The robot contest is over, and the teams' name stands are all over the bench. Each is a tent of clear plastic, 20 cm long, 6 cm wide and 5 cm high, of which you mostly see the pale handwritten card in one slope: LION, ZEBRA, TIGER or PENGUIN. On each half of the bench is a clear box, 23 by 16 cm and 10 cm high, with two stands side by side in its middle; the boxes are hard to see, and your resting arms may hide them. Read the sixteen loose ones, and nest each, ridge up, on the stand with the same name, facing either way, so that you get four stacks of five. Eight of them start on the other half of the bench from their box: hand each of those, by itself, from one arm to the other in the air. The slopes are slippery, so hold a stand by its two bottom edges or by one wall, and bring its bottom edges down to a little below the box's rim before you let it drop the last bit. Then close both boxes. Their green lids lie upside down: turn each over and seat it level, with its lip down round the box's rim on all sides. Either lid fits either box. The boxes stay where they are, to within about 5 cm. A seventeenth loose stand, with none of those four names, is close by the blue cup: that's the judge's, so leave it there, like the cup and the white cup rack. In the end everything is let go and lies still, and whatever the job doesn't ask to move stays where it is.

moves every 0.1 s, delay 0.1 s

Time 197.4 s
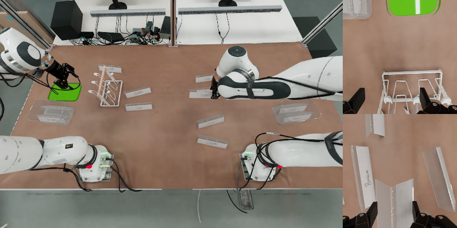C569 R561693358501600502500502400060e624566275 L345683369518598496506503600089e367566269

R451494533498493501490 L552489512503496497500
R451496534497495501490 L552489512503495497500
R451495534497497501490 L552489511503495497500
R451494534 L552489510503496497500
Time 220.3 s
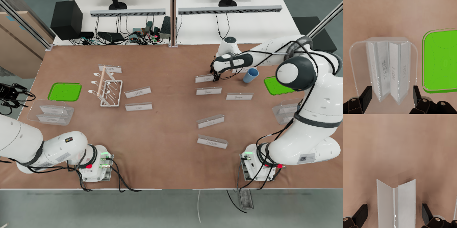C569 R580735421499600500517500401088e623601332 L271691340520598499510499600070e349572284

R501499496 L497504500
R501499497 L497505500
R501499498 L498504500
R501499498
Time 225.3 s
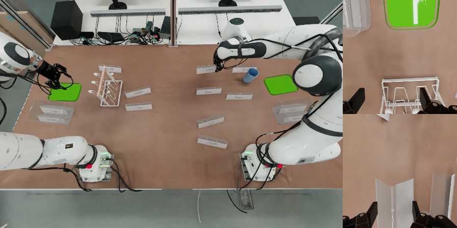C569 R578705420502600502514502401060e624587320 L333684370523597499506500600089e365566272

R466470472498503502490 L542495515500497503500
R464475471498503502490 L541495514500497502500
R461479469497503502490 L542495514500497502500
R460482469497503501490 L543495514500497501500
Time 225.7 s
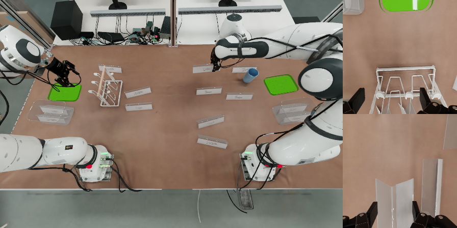C569 R569697413501600502511502401060e622583315 L346682374521598498505501600089e367566271

R461483470498502501490 L544496514501497501500
R460484470498502501490 L545496514501497500500
R461484470 L547495513501497500500
R462484470 L546495512501496500500
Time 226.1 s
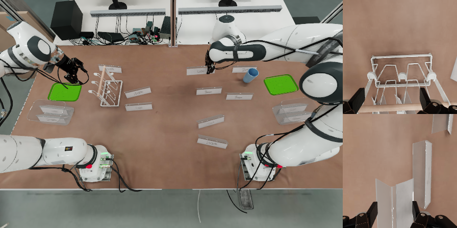C569 R558694405501600502508501400060e619581311 L359681377520598498505501600089e369566271

R462483470 L547495512501496500500
R462483470 L547495512501496500500
R463483471 L546495511501497500500
R463483471 L547494511501497500500
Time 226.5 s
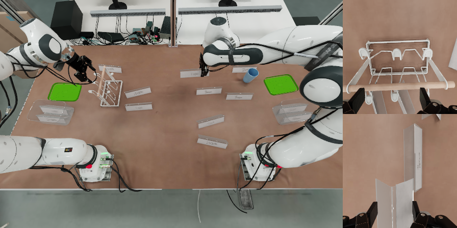C569 R546691397501600501508501400060e616580309 L373679380520598499504501600089e370566271

R462483471 L548494511500496500500
R463483472 L548493512500496499500
R461483474 L549493512500496499500
R459483476 L549493513501497499500
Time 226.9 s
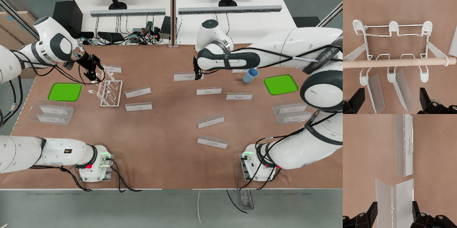C569 R536689389501600501507501400060e614579306 L387678381520598499502501600089e372566271

R459483480 L548493513501497499500
R463485486 L549494513500497499500
R468488493 L550494512500497499500
R473491498 L550495513500497499500
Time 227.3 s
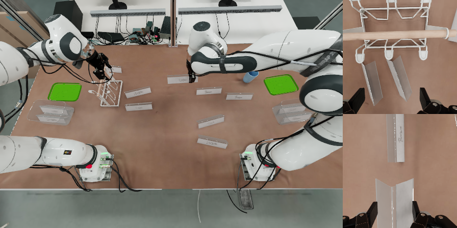C569 R526686382501600501507501400060e611579304 L401676382520598500501500600089e374566271

R475495501e486510507 L552497513499497499500
R476497503e485512509 L553498513499496499500
R476499504 L553499513499496499500
R477500504 L553500513499497499500
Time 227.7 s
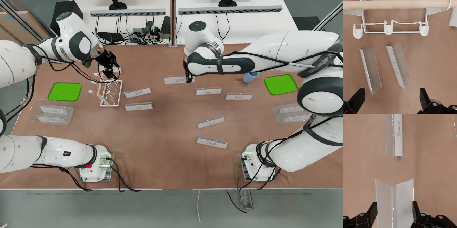C569 R521684380501600502507502400060e609580304 L415673382520598501500499600089e376566271

R479500505 L554500512499497499500
R482499506 L552500511499497499500
R485499506 L553499510499497499500
R488499506 L553499509499497499500
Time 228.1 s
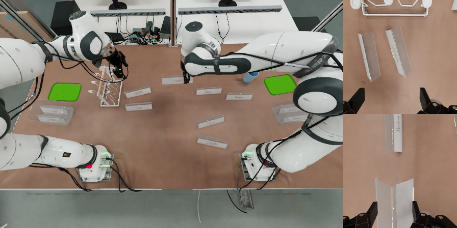C569 R518684379500600501507501400060e607581305 L429672381520598501499499600089e378566274

R490499506 L552499509
R490498505 L553499509
R491498505 L553500508
R490498506 L552500508499497501500
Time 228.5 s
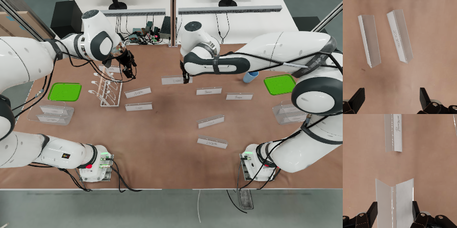C569 R517685379501600500507500400060e606582305 L443670380522598501498500600089e380567276

R491497506 L552501508500497501500
R494497505 L552501508500497502500
R497497503 L551501508
R500497501 L551501508
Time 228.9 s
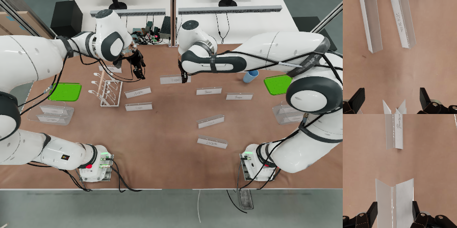C569 R515685381501600500507500400060e605584307 L458668378522597501496500600089e383568279

R501498499 L552501509
R502499498 L551501509
R502499498 L551509508500498502500
R502499498 L550516508499497502500
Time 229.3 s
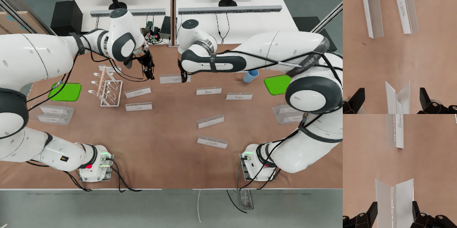C569 R515684381501600500507500400060e605584307 L472667377522598501495500600089e387570284

R502499498 L548521508499497501500
R502499498 L540529511
R502499498 L531534513
R502499498 L522535513
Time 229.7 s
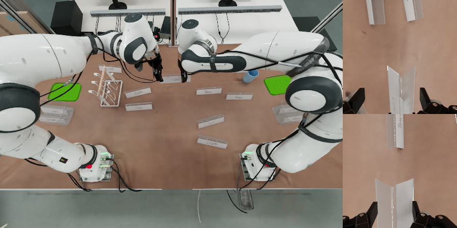C569 R515684381501600500507500400060e605584307 L483671376522598501494501600089e391572289

R502499498 L517532513
R502499498 L515526512
R502499498 L513518511
R502499498 L512515510
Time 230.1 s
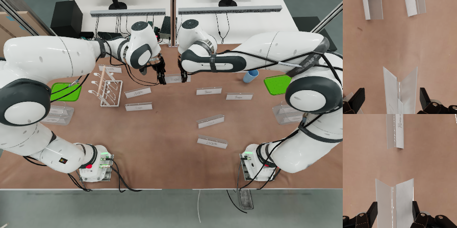C569 R515684381501600500507500400060e605584307 L487679376522598500494501600089e394575294

R502499498 L510514510
R502499498 L510515510
R501499499 L509516510
L509517510
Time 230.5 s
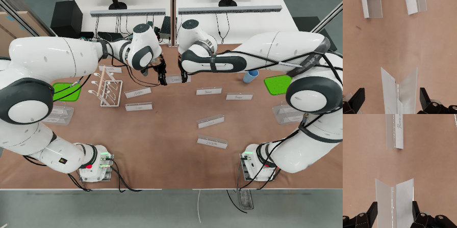C569 R515684381501600500507500400060e605584307 L488682376522597500494501600089e395576295

L509518510
L508516510
L508513510
L507510509
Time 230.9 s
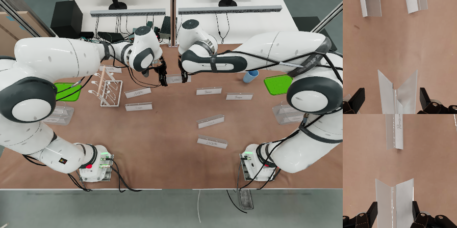C569 R515684381501600500507500400060e605583307 L489684376522597500494501600089e396577296

L506508509
L506507509
L506507510
L506506508
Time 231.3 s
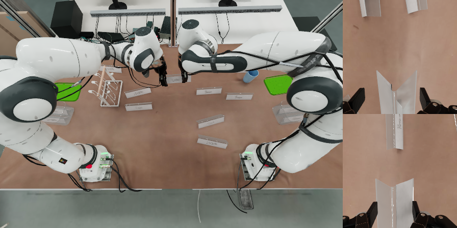C569 R515684381501600500508500400060e605583307 L489685377522598501494501600089e396577297

L506505507
L503504505
L501501503
hold
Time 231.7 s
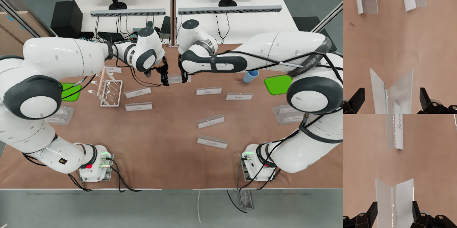C569 R515684381501600500508500400060e605583307 L490687379521598501493501600089e397579299

L498498499
L498498498
L498498498
L498498498
L498498498
L497498498
L497498498
L497498498
L497499498
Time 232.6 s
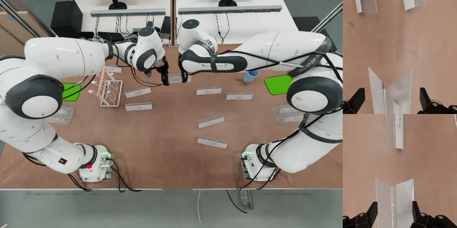C569 R515684381501600500508500400060e605583307 L491687379521598501493500600089e398579299

L498500497
L498501497
L497501497
L497501498
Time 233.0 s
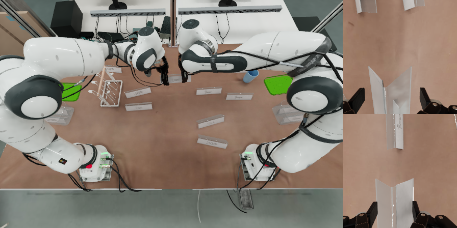C569 R515684381501600500508500400060e605583307 L491686379521598501493500600089e397579299

L498500498
hold
hold
hold
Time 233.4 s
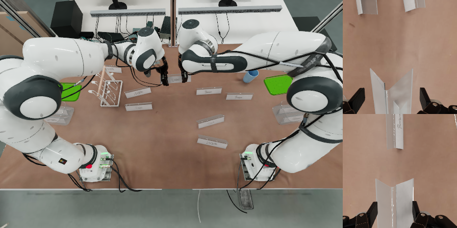C569 R515684381501600500508500400060e605583307 L490686379521598501493500600089e397578299

hold
hold
L501501500500500500460
L501501500500500500460
L501501500500500500460
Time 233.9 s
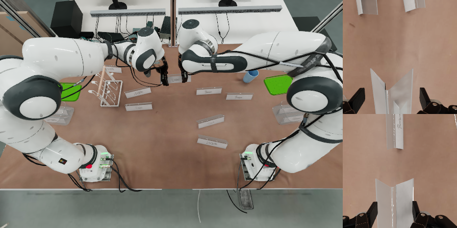C569 R515684381501600500508500400060e605583307 L490686379521598501493500600081e397578298

L500500500500500500460
L501500500500500500460
L501500500500500500460
L501500500500500500460
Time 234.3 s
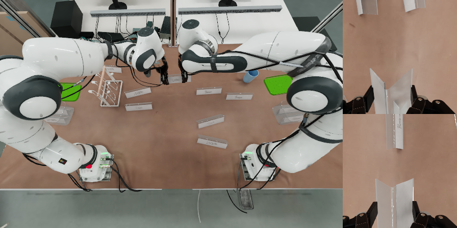C569 R515684381501600500508500400060e605583307 L490686379521598501493500600061e397578298

hold
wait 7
R500500500500501500528
R500500500500501500528
R500500500500501500528
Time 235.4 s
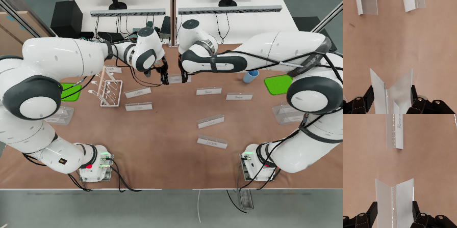C569 R515684381500600500508500400062e605583307 L490686379521598501493500600061e397578298

R500500500500501500524
R500500499500501500512 L499500502
L498500503
L498500503
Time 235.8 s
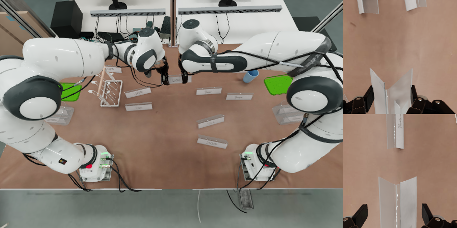C569 R515684381500600500508500400088e605583307 L491686378521598501493500600061e397578298

L498500503
L499500502
hold
hold
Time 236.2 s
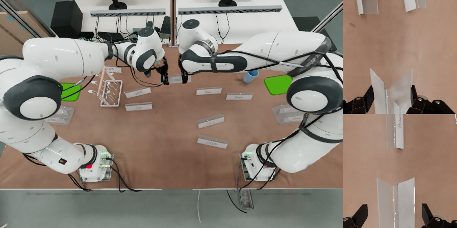C569 R515684381500600500507500400088e605583307 L490686379521598502492500600061e397578298

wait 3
R509489499
R517478500
R526470496500498500500 L485500500
R533465490500496499500 L470500499
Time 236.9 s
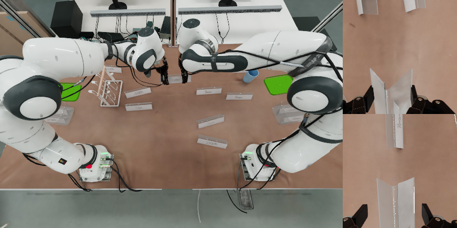C569 R515683382499600500506500400088e606583306 L490686379521598502492500600061e397578298

R537465483500494499500 L458499497
R534472478500489499500 L451493494
R530480476500484498500 L450486491
R526487476500481498500 L453481490
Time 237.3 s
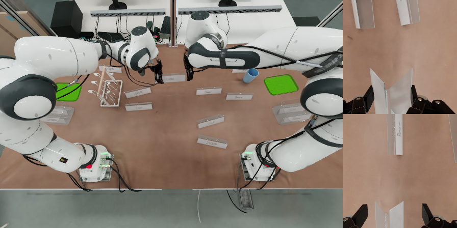C569 R522674380499600500510500401088e610578301 L479687381519598502493500600061e394576296

R524493475500480498500 L456475490499501498490
R522495474500479499500 L458470491
R521496475500480499500 L462468493499502498490
R520496475501480500500 L462469494499502497490
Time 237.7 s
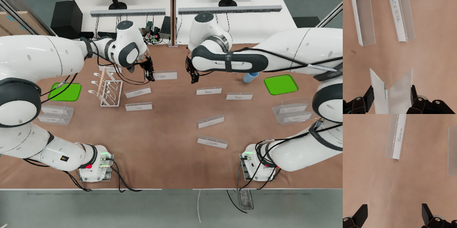C569 R526673373500600499528499404088e613574296 L466680382518598502494499600061e388572290

R520496475501479500500 L461471494499502497490
R520497475501479501500 L461474494498502497490
R520497474502479501500 L459479494498502497490
R520497474502480501500 L458483494498502497490
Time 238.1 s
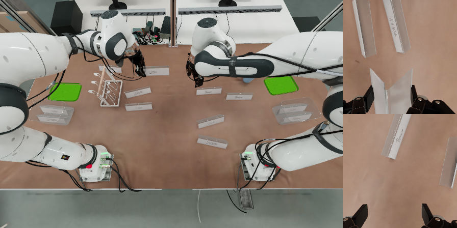C569 R529674366500600498546498411088e616572291 L453672384518598502496499600061e384569284

R520497474502480500500 L459486494499502496490
R520496474502480500500 L458490493499501496490
R520496475502479500500 L457493492499501496490
R519496476502480501500 L458495492499502496490
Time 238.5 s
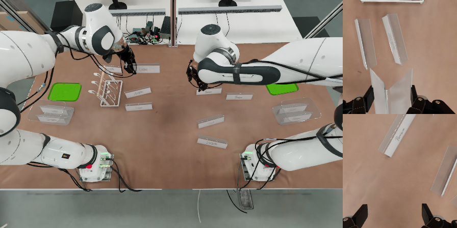C569 R532675359500600498561498421088e618569285 L439668385517599501498499600061e381567279

R519497476502480501500 L458497491499502496490
R519497476502479501500 L458497491499502496490
R519497476502480500500 L459498490499502496490
R519496475502480501500 L459497490499502496490
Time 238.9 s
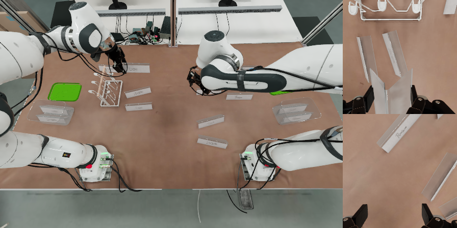C569 R535677352500600498575498434088e620568280 L424668386516599500500500600061e378567276

R518496475503479501500 L459497489499501495490
R517496475503479501500 L460497489500501495490
R517496474503479501500 L460497489500501495490
R516496473502479501500 L460497488500502495490
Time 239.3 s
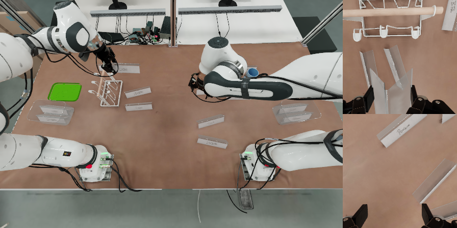C569 R538678345500600498586498449088e622566274 L409668385516599499501500600061e375566273

R516496474502479501500 L461497488500502495490
R516496474502479501500 L461497487500502496490
R516496474503479501500 L461497487500502496490
R515496475503480502500 L462497487501502496490
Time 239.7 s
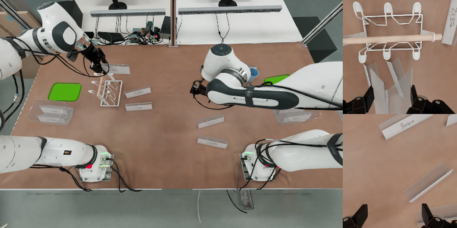C569 R541679338501600497594498466088e625565268 L395667384517599498503501600061e373566270

R516496475503480502500 L460498487501502496490
R516496475502479502500 L459498486501502497490
R516496476502479502500 L460498486501502497490
R516496476502479502500 L459498485501502498490
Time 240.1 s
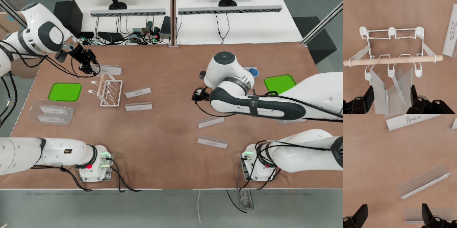C569 R544680330501600498599498484088e628565262 L381667382518598498504501600061e371565268

R515497477502479502500 L458498485501503498490
R515497477502480502500 L458498484501503499490
R514498477502479502500 L457498484501503499490
R514498477502479503500 L457498484501503499490
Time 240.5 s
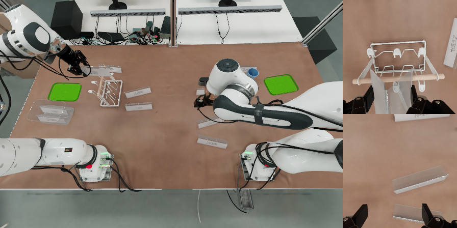C569 R547682324502600498600498502088e631565257 L367667379519598498506501600061e370565267

R514499478502479503500 L459498485501503499490
R514500479502479503500 L458498485501503499490
R514500479502479503500 L458498485501503499490
R513501479502479503500 L459497485501503499490
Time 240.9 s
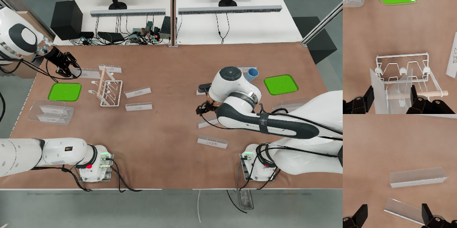C569 R550684317502600498598499521088e634565253 L353668376519598498508501600061e368565266

R512501479502479503500 L458497485
R512502479501479503500 L458496486
R512502480501479503500 L459495487
R511503480501479503500 L458495487
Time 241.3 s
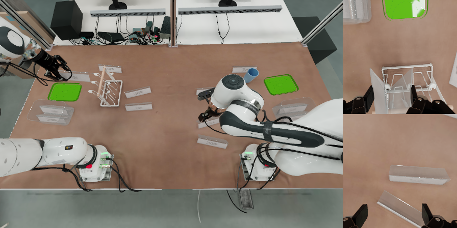C569 R553687311502600498592499539088e638566250 L339668371519598498509501600061e366565265

R511504481501479503500 L458496487
R510504481501479503500 L458497488
R510505481501479503500 L457498487
R510506481501479503500 L456499488
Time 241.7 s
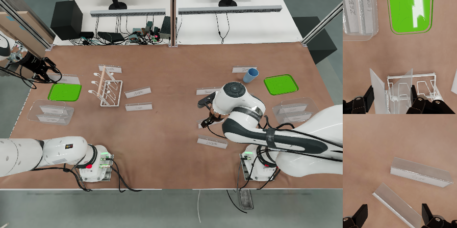C569 R555691306502600498583499555088e640566249 L326667366519598499509500600061e365565265

R510506482501479503500 L456500488
R509507482501479503500 L456501488
R509507482501479503500 L456502487
R509507483501479504500 L457501487
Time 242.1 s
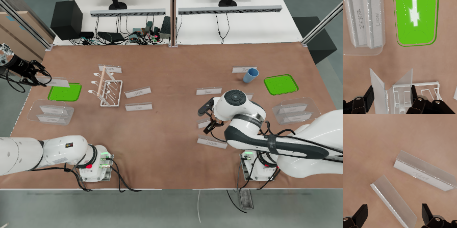C569 R558695301503600499572499570088e642566249 L312666361519598499508499600061e363566265

R509508483501478504500 L457504486
R509509484501478504500 L456507486
R508509484501479503500 L457509485
R507510484500479503500 L459515485
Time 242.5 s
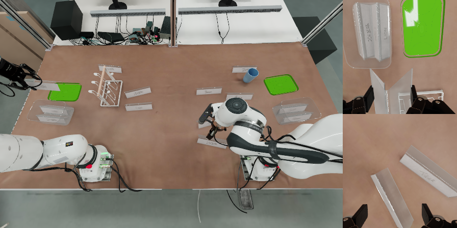C569 R560700296502600499557499582088e644566250 L299668355519598499508499600061e361566268

R507511484500478503500 L461521485
R506512485500479503500e508501498 L464524487
R505513486500480503500e505501499 L465529489
R504512488500482502500 L466533492
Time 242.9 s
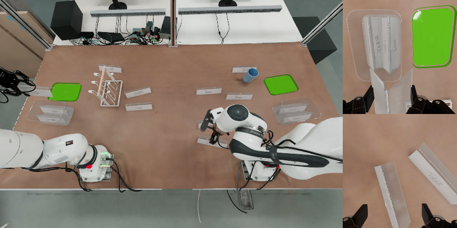C569 R562704292502600500542500591088e645566250 L288673348520598497509501600061e358567272

R503512488500483502500 L469535493
R501511489500485502500 L470537495
R500510490499487501500 L472538496503500499490
R499509490499489501500 L472538496503500499490
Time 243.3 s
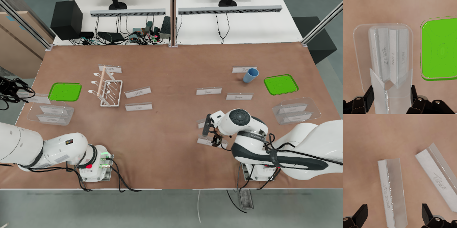C569 R564708290501600501529499596088e645566250 L279683342519598495510503599061e354569278

R498506492499491501500 L476541498503500499490
R497504494499493501500 L479544500504500499490
R497503495499494501500 L481545503504499500490
R497502495499495501500 L486546505503499500490
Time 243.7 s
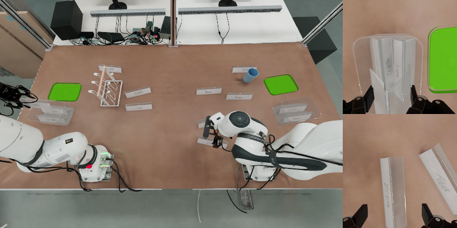C569 R564709289501600501525499597088e644566251 L273694338519598495511503599061e350572285

R497502495499495501500 L491543507503499500490
R497501495499495501500 L496538508503500500490
R497501496499497501500 L498531509504500500490
R498501497 L499525509504499500490
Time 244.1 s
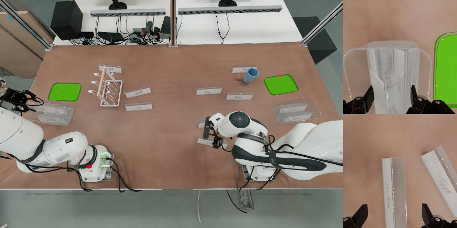C569 R564709289500600500522500598088e644566251 L270706337519598494511504599061e347576292

L499518509505499499490
L499515508505499499490
L499513509505499500490
L499513509504499500490
